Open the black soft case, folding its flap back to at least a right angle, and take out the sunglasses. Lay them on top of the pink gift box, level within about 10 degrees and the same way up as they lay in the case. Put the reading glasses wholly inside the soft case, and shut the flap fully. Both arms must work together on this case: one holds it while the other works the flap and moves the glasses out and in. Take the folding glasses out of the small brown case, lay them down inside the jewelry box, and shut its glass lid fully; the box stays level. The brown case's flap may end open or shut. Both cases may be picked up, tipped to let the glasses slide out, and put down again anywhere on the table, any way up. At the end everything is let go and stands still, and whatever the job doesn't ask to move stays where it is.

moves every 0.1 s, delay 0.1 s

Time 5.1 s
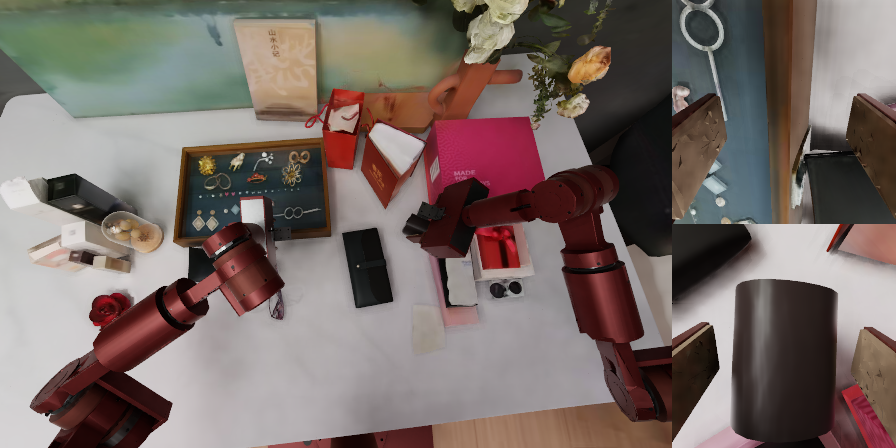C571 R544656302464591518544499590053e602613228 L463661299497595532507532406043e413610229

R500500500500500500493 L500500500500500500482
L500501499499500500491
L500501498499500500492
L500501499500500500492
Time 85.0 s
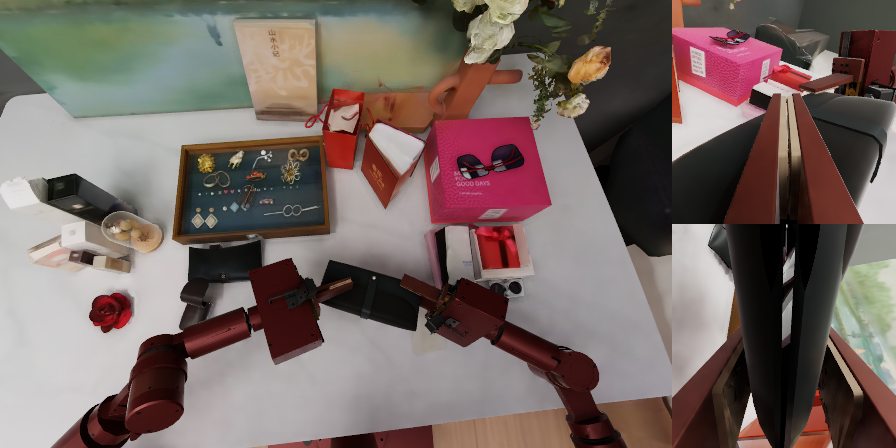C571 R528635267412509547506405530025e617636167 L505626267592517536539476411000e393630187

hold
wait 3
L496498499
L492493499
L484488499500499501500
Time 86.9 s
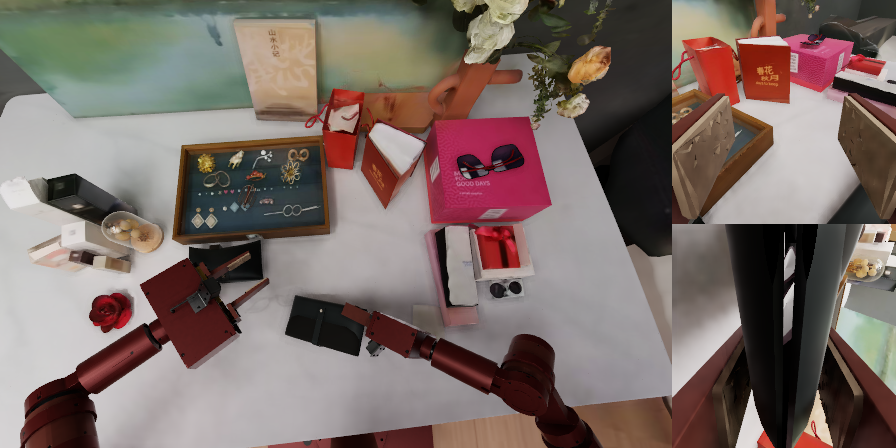C571 R505651257421546541453412508025e610637178 L466622273576521562563500423048e377626168

R498511498501499499507
R500509499501499500517
R502508499500500500518
R503510499500500499516
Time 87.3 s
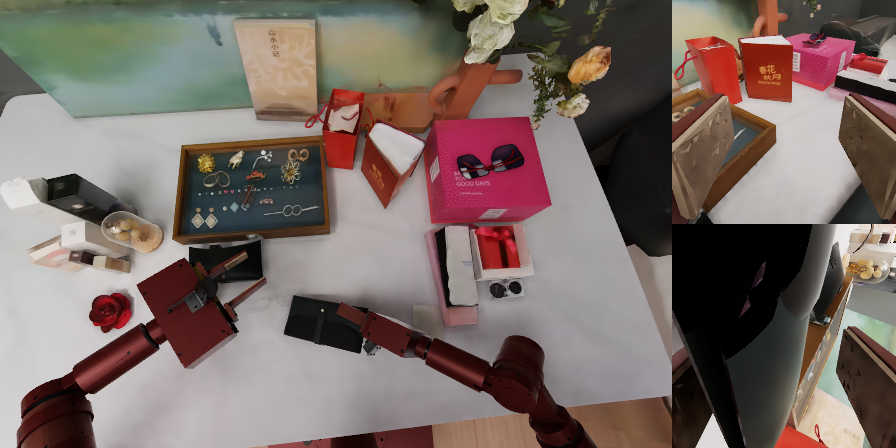C571 R504654257421546541453412508051e611637177 L466622273576521562563500423048e376626168

R504512499500500499512
R504511500500500500512
R504509500500499500509
R503505499
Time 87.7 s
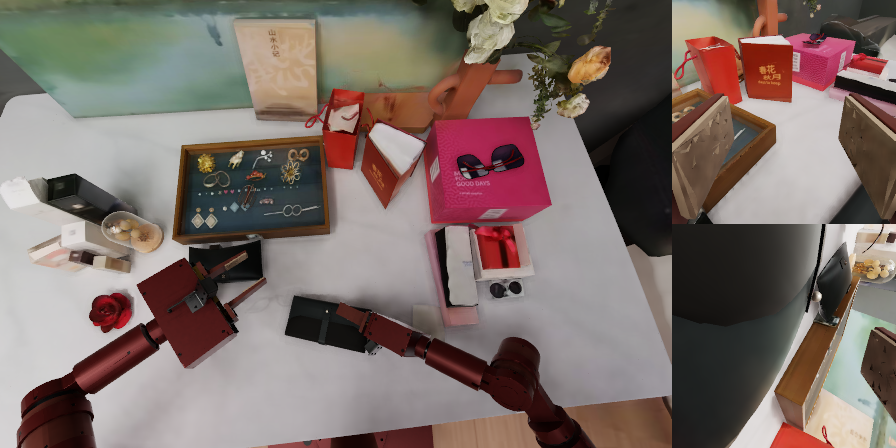C571 R506658257421546540453412508070e612637176 L466622273576521562563500423048e376626168

hold
hold
hold
R506500499
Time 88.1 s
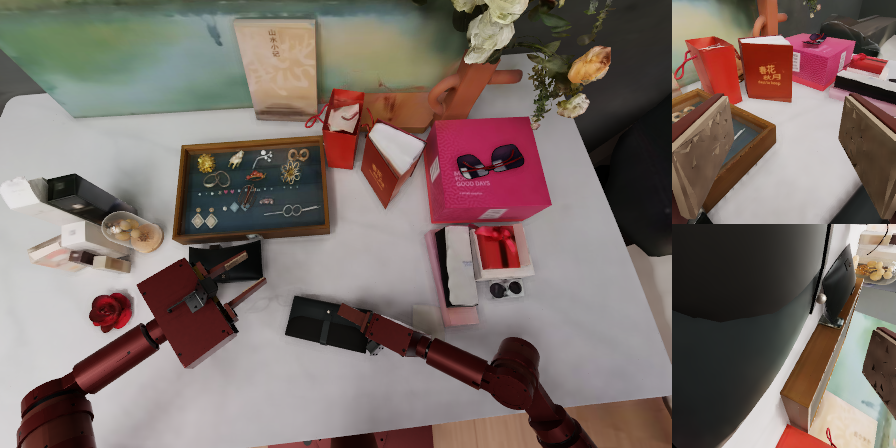C571 R506659256421546540453412509071e613637176 L466622273576521562563500423048e376626168

R513499497
R521497496
R526495495
R526482494
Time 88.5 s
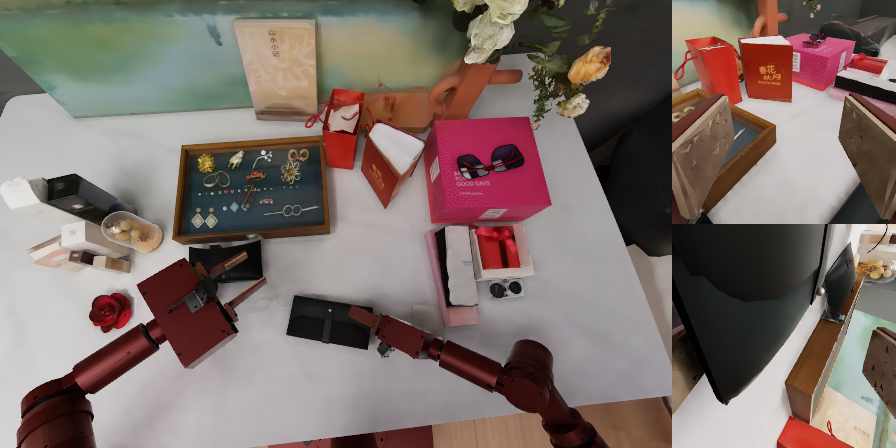C571 R514658255421546540453412508071e619636175 L466622273576521562563500423048e376626168

R524470493
R522458493
R521453493
R517458494
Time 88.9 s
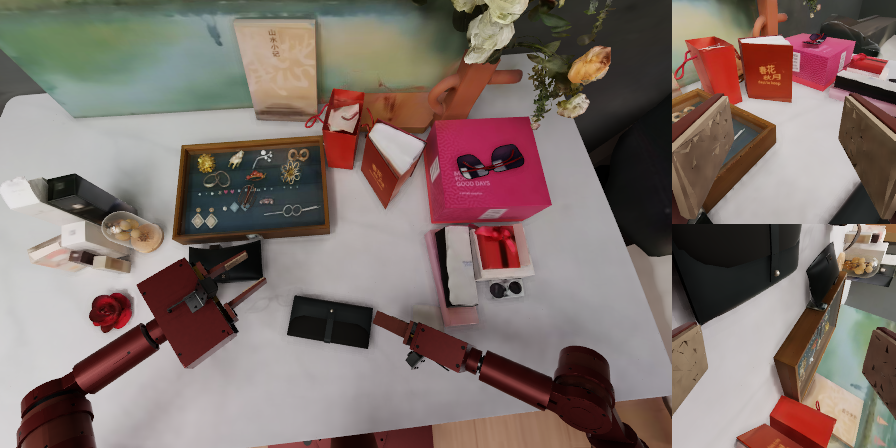C571 R523643252421546539453412509071e626635174 L466622273576521562563500423048e376626168

R513466495
R509477497
R506487499
R503494499
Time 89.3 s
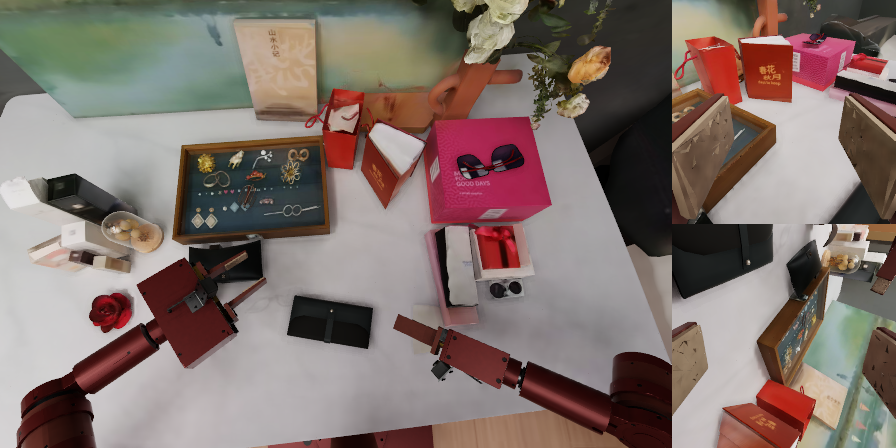C571 R528631250421547540452412509071e628634177 L466622273576521562563500423048e376626168

R500499500
hold
hold
hold
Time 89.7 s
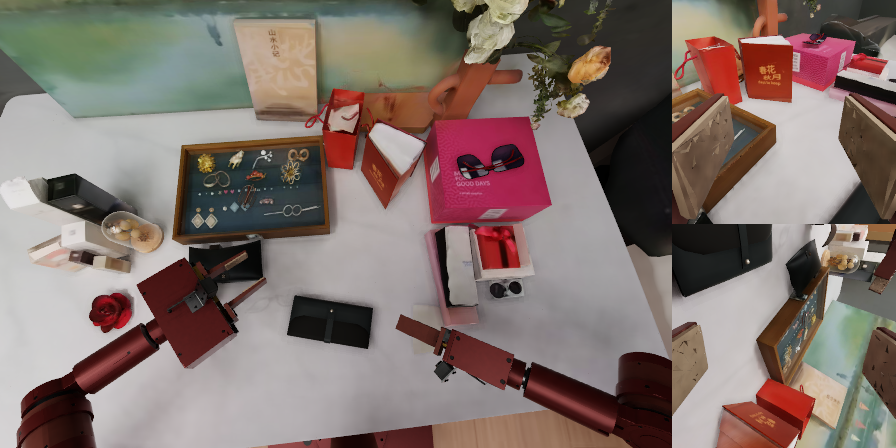C571 R529630250421547540453412508071e628634177 L466622273576521562563500423048e376626168

hold
hold
hold
hold
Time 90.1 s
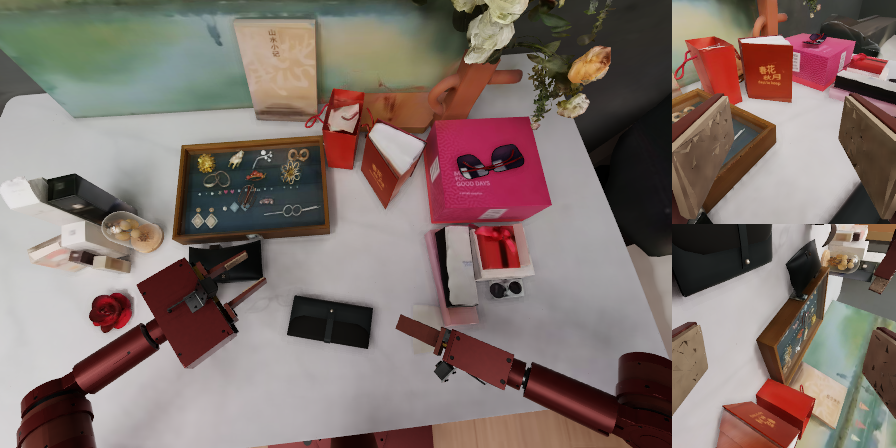C571 R529630250421547540453412508071e628634177 L466622273576521562563500423048e376626168

hold
hold
hold
hold
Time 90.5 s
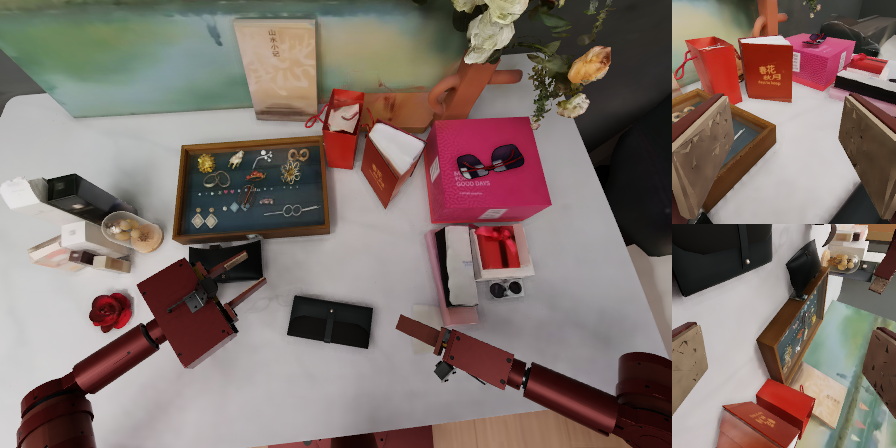C571 R529630250421547540453412508071e628634177 L466622273576521562563500423048e376626168

hold
hold
hold
hold
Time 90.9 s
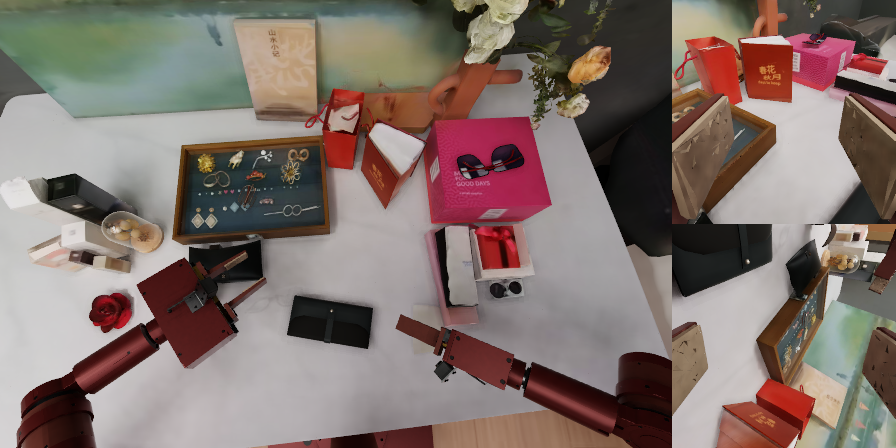C571 R529630250421547540453412508071e628634177 L466622273576521562563500423048e376626168

done
